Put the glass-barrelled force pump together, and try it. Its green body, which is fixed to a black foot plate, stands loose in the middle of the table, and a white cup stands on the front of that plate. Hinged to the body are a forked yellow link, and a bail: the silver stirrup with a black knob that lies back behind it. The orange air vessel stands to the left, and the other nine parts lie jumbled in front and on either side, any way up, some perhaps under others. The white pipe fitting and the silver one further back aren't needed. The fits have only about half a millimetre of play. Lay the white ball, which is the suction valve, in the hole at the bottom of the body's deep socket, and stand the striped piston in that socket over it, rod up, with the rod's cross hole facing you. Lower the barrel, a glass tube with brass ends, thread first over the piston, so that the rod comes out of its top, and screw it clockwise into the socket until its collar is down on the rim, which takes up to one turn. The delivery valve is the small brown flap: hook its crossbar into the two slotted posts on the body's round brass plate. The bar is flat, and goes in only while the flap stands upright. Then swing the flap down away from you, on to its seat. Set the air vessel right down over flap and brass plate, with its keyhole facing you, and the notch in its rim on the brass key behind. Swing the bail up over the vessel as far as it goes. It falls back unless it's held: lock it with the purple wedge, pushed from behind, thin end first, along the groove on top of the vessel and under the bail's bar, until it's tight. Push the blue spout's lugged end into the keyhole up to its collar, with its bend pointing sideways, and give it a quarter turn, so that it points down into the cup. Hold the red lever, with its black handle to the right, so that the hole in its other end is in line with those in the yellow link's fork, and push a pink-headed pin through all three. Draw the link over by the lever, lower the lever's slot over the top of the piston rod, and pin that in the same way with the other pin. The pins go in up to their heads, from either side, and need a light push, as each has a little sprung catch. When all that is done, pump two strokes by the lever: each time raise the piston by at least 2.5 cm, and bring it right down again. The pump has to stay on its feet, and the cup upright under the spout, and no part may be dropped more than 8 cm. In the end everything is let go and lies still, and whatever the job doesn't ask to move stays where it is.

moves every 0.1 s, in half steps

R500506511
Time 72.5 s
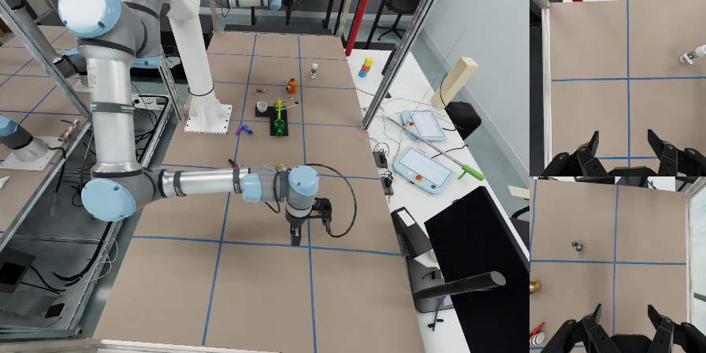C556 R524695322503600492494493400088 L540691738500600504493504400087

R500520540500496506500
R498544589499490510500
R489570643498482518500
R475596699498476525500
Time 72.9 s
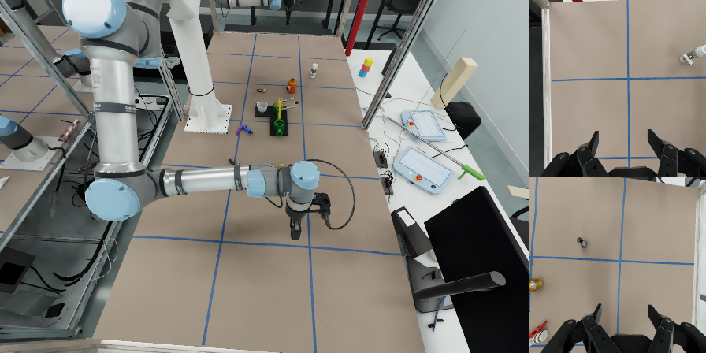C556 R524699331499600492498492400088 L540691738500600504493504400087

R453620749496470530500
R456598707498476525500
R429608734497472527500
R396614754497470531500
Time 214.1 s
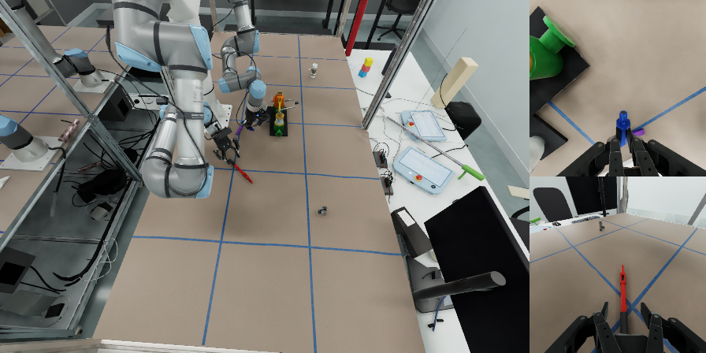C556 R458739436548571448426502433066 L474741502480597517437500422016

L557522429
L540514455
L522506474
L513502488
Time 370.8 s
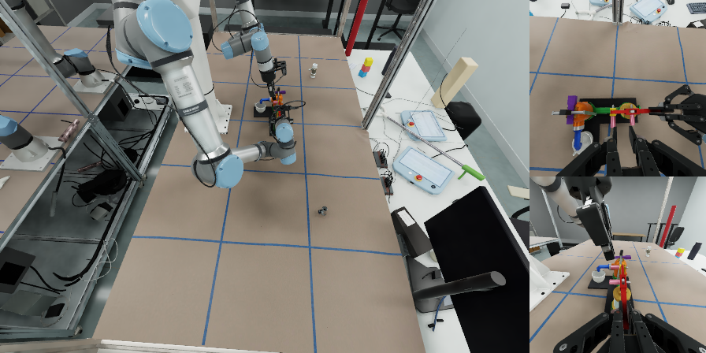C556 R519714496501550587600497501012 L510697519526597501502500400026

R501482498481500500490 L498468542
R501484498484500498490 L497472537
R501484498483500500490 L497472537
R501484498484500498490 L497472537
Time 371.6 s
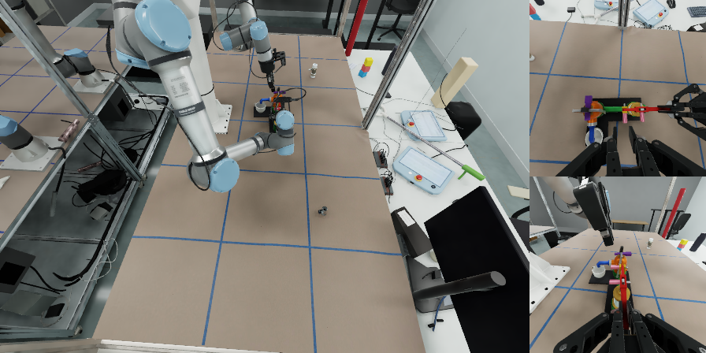C556 R519710496501562578600496501012 L509690527526597501502500400026

R501484498484500498490 L498472535
R501484498484500498490 L498472535
R501484498484500498490 L497472537
R501484498484500498490 L497470537
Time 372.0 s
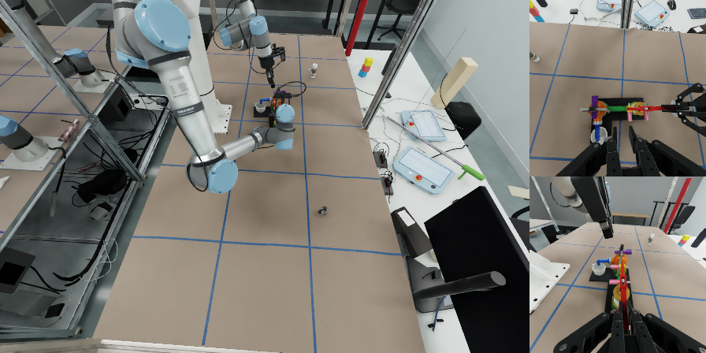C556 R520709496502567574600496501012 L508687531526597501502500400026

R500484500483500500490 L497470537
R500484500485500501490 L498472535
R500484500485500501490 L499474533
R500486500487500500490 L499476532
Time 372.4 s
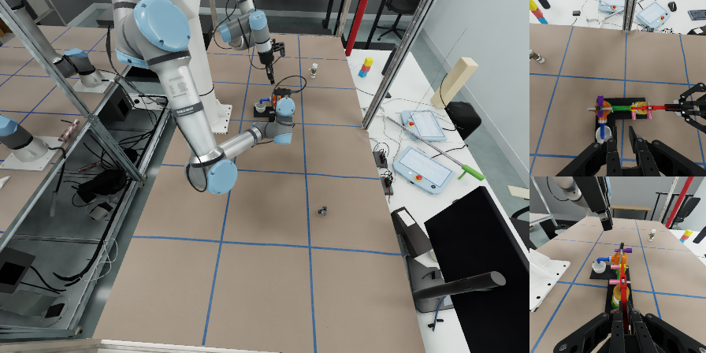C556 R519707496502572569600496502012 L508683535526597501502500400026

R501486498487500500490 L498478529
R501490498490500499490 L500482523
R500486500487500500490 L500488517
R500484500485500499490 L500492511
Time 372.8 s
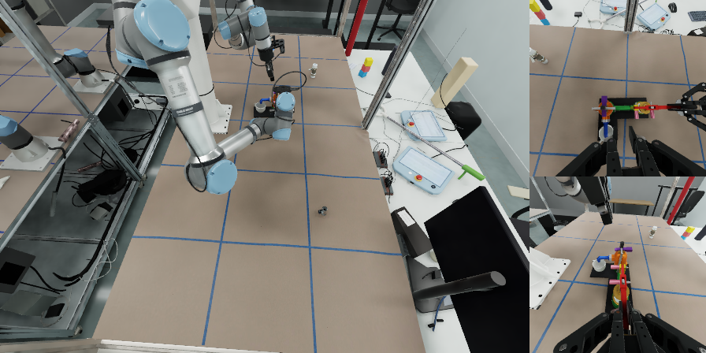C556 R519705496502576565600496502012 L508681538526597501502500400026

R500484500483500500490 L502496507
R500482500481500500490 L502498505
R502482501483500500490 L503498503
R502484501484500498490
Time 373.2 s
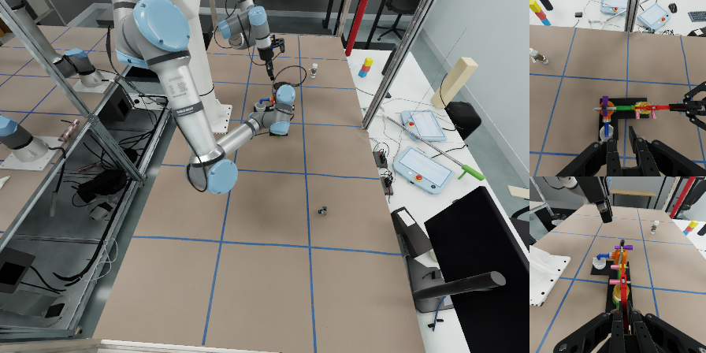C556 R519704496502580560600496502012 L508681538526596501502500400026

R502486501485500499490
R502486501487500500490
R502488501487500500490
R501488503489500500490
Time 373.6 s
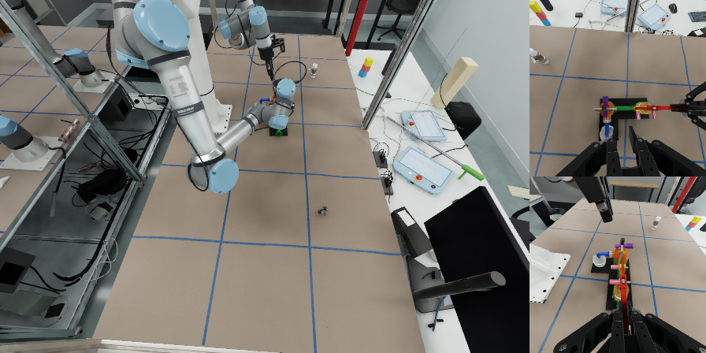C556 R519702496502583555600496502012 L508681539526596501502500400026

R502490501490500499490
R502490501490500499490
R502490501492500499490
R501490503492500499490
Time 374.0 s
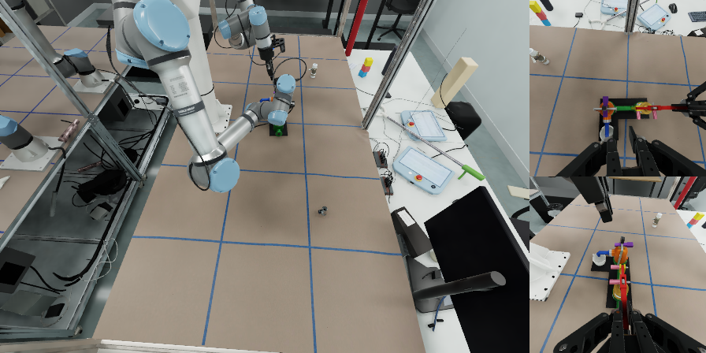C556 R519701496502586552600496503012 L508681539526596501502500400026

R501490503492500499490
R499490502492500499490
R499492502492500499490
R499492502492500499490
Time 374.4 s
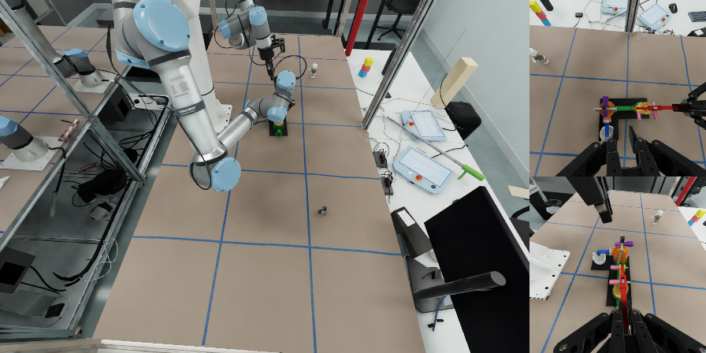C556 R520700497502587549600496503012 L508681539526596501502500400026

R499492502492500499490
R499492502491500501490
R499494502492500499490
R499496502
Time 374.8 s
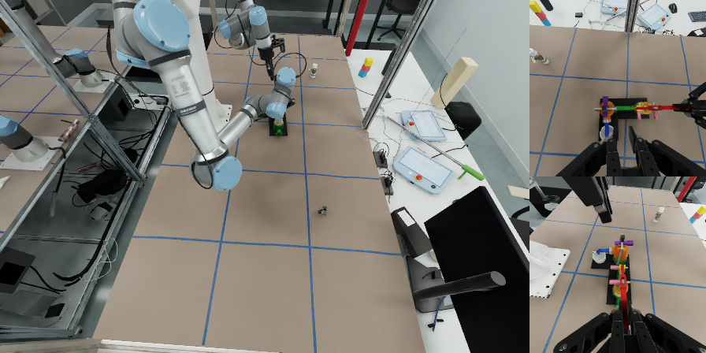C556 R520699497502589546600496503012 L508681538526596501502500400026

R499498502
R499498502
hold
hold
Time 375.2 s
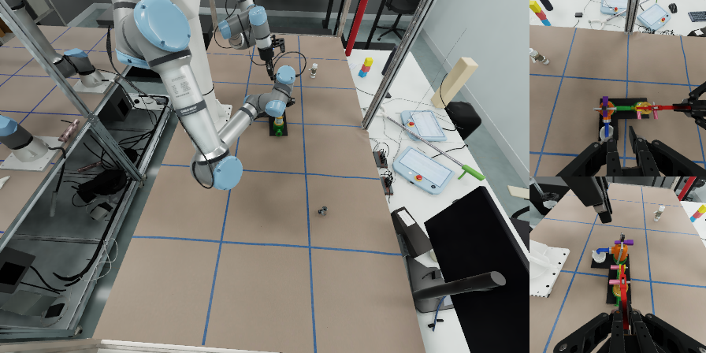C556 R519699497503589545600496503012 L508681538526596501502500400026

hold
hold
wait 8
R501512498513500500490
R499524496525500501490
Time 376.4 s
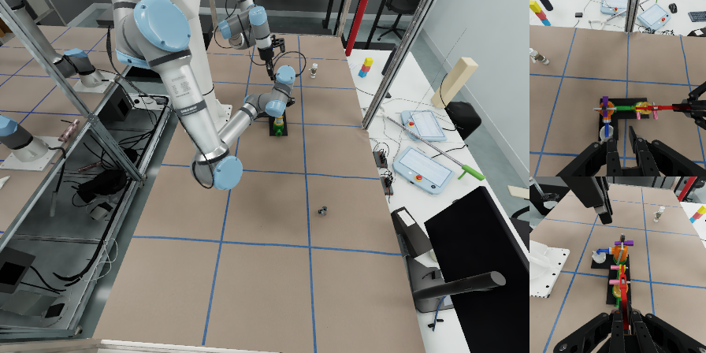C556 R519699497503589546600495503012 L508681538526596501502500400026

R500530494532500501490
R501536492538500501490
R501538492540500500490
R500538494542500500490
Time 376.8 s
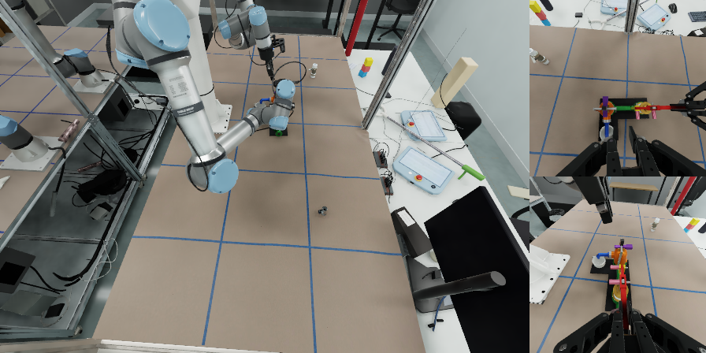C556 R520703497503581559600495502012 L508681538526596501502500400026

R498532493534500499490
R498530495532500501490
R498528495529500502490
R499528497527500501490
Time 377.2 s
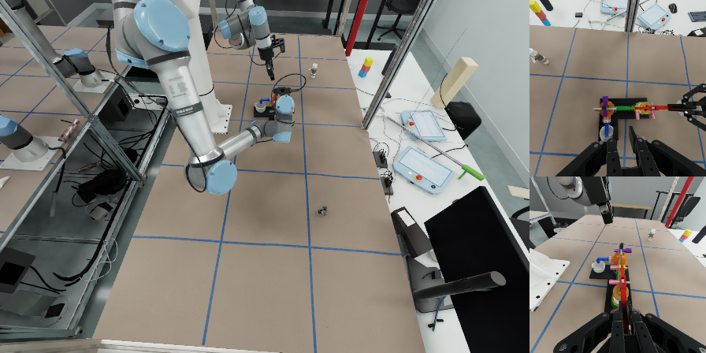C556 R520706496503573569600495501012 L508681538526596501502500400026

R499528497527500501490
R498524499525500501490
R500522500523500500490
R500520500522500499490
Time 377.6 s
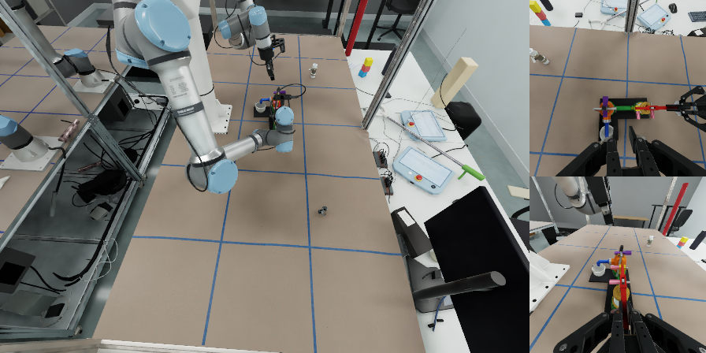C556 R519709496502564577600495501012 L508681538526596501502500400026

R500518500519500500490
R499518502519500500490
R499516502517500500490
R499514502515500501490
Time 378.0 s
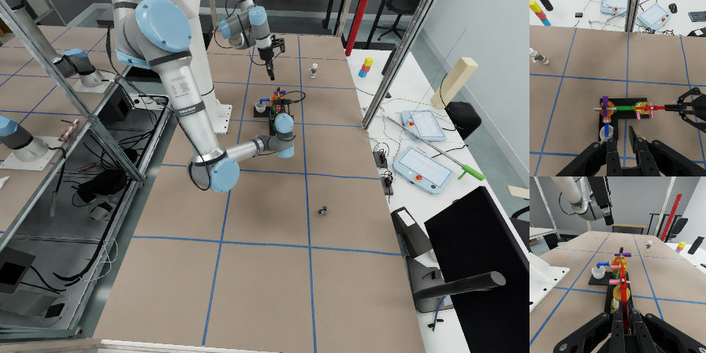C556 R519712496502558582600495501012 L508681538526596501502500400026

R499512502513500500490
R501512503513500500490
R501510503511500500490
R502510501511500500490
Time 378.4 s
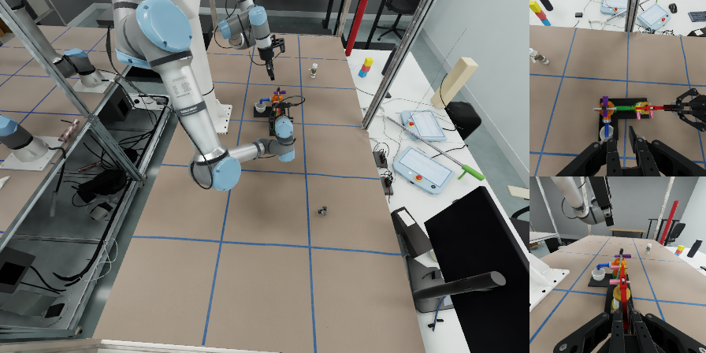C556 R519713496502553585600496500012 L508681538526596501502500400026

R502508501509500499490
R501508503508500501490
R501508503508500501490
R501508503508500501490
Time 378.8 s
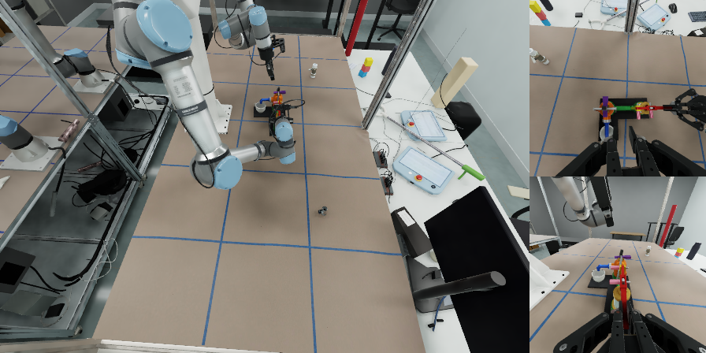C556 R519714496502551586600496500012 L508681538526596501502500400026

R501508503508500501490
R501508503508500501490
R501508503509500499490
R501508503509502499490
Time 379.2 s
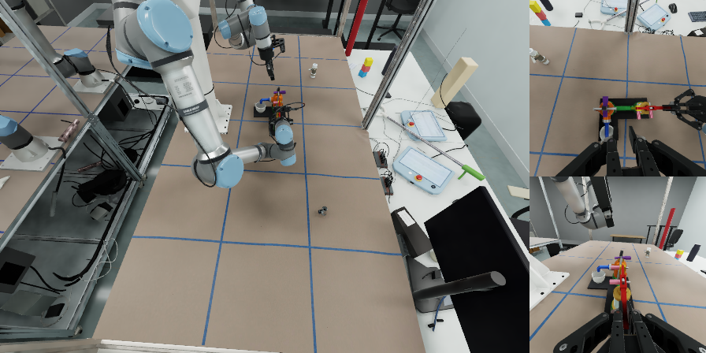C556 R519715496502547588600496500012 L508681538526596501502500400026

R502508501509502499490
R502506501
hold
hold
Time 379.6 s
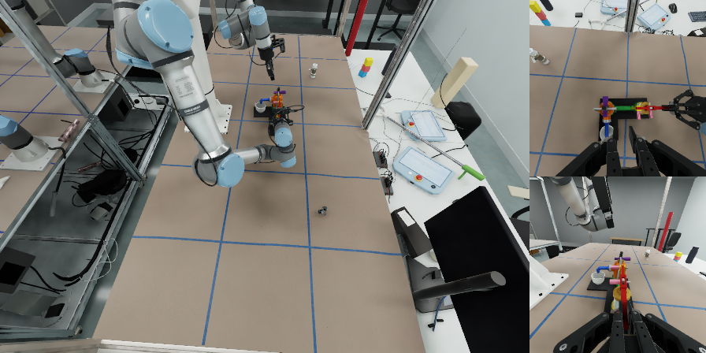C556 R519715496502544590600495500012 L508681538526596501502500400026

hold
hold
hold
hold
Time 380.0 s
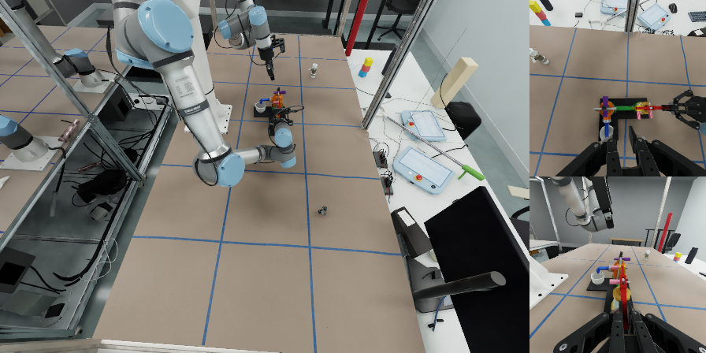C556 R519716496502544590600495500012 L508681538526596501502500400026

hold
R500490500487500502490
R501478498475498499490
R499472497470498500490
R499462496462498499490
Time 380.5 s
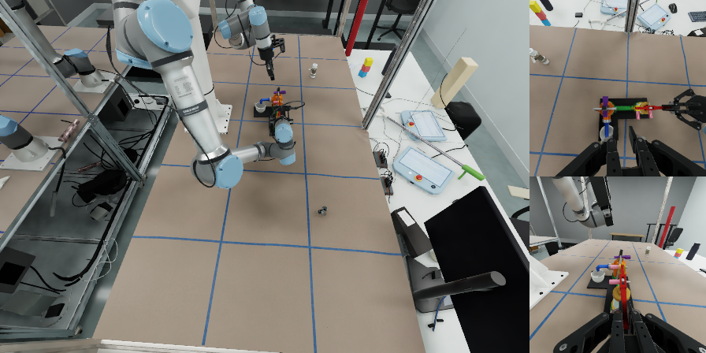C556 R520715496502549587600496500012 L508681538526596501502500400026

R499456496460498500490
R499458496462498499490
R499456497460498500490
R499454497458500500490
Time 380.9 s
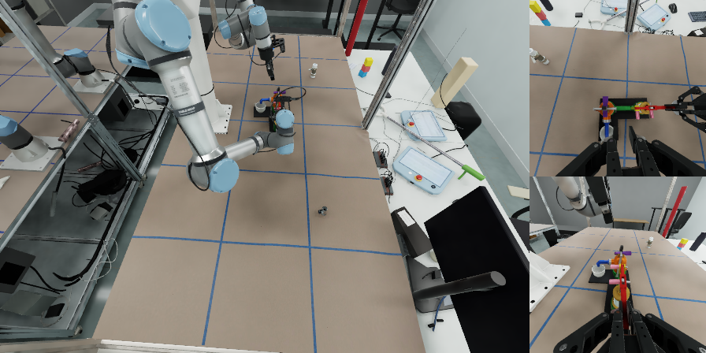C556 R520710496502564577600496501012 L508681538526596501502500400026

R499456497462500499490
R498454499458500498490
R497452501458498498490
R497456501462498499490
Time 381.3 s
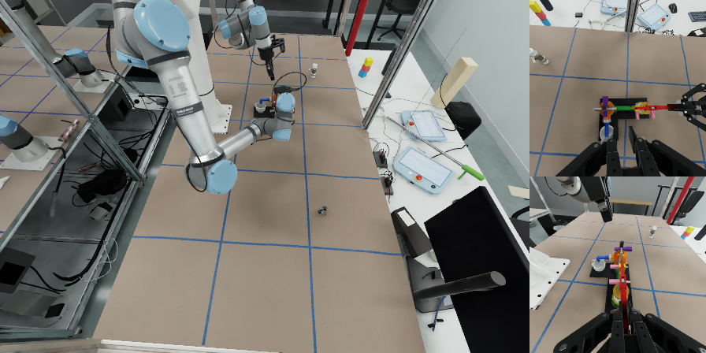C556 R520706496502575566600496502012 L508681538526596501502500400026

R499454502460498498490
R499452504458498500490
R499456504462500499490
R499466504471500498490
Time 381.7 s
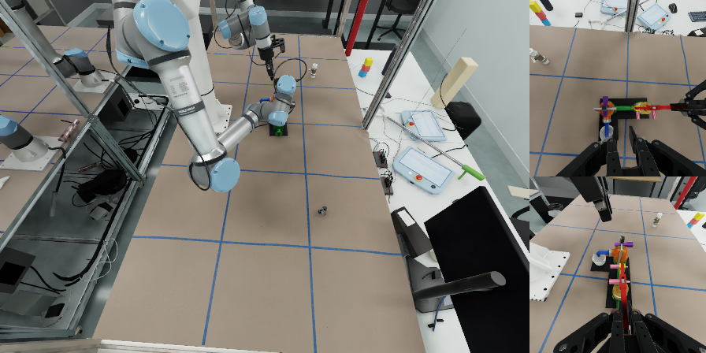C556 R520701497502586551600496503012 L508681538526596501502500400026

R497474501482500498490
R497484501490500499490
R497490501
R497492501
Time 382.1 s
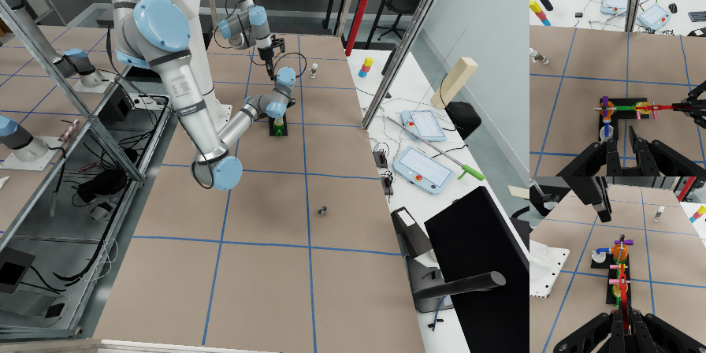C556 R520699497503589545600496503013 L508681538526596501502500400026

R497494501
R497494501
R497496501
hold
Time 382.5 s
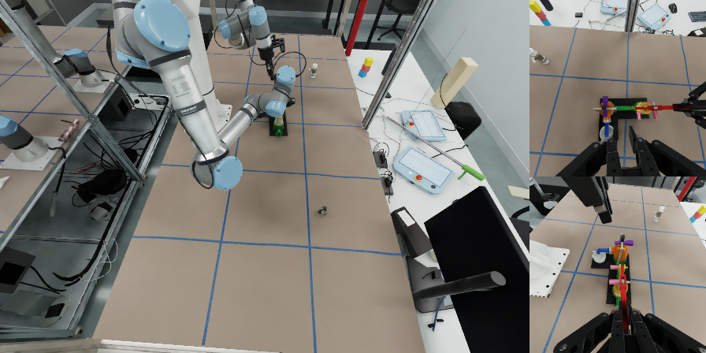C556 R520699497503589545600495503012 L508681538526596501502500400026

hold
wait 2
R501512498513500500490
R501524496525500501490
R501532492532500501490
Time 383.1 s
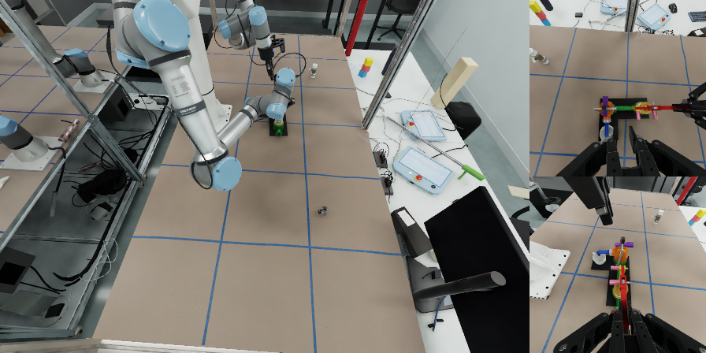C556 R519699497503587549600495503012 L508681538526596501502500400026

R501540492538500501490
R499544491542500500490
R499544491542500500490
R498546493544500501490
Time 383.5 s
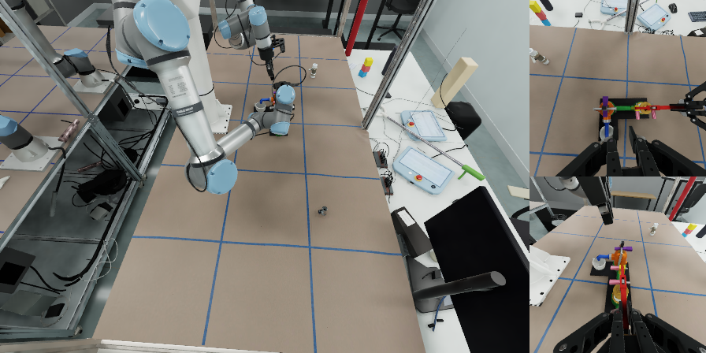C556 R520703496503579561600495503012 L508681538526596501502500400026

R498548493546500502490
R499546496544500501490
R499546496546500502490
R499546497546500502490
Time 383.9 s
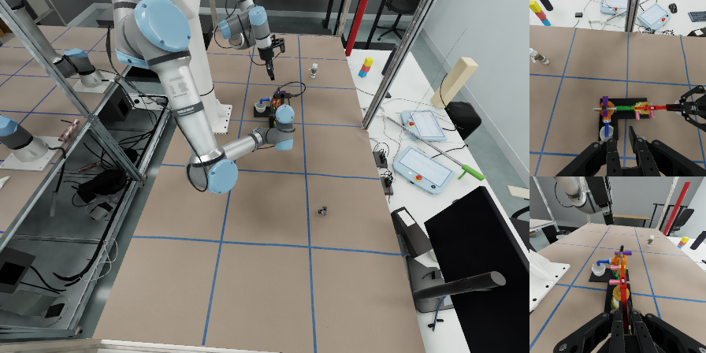C556 R520709496502564577600495502013 L508681538526596501502500400026

R499542497542500502490
R498540499540500502490
R500538500538502501490
R500528500527502501490
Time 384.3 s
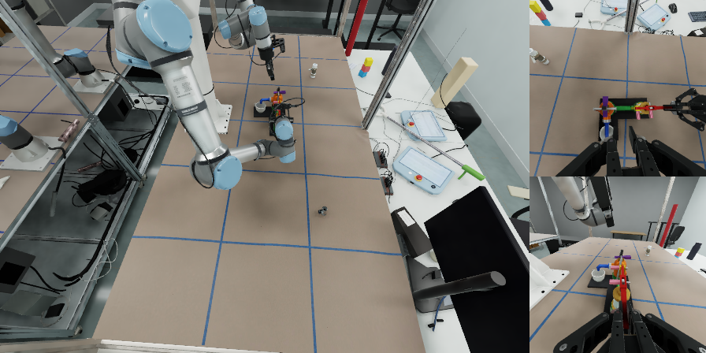C556 R520713496502551586600495501012 L508681538526596501502500400026

R500520500519502500490
R500512500510500501518
R500508500506500502518
R500504500502500501518
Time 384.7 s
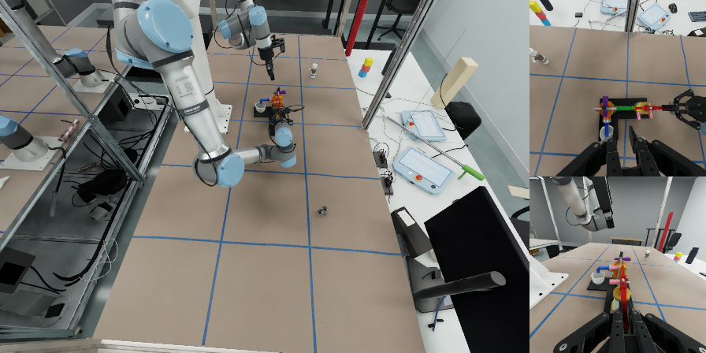C556 R519715496502544590600495500017 L508681538526596501502500400026

R500504500502500501518
R500502500500500500509
hold
hold
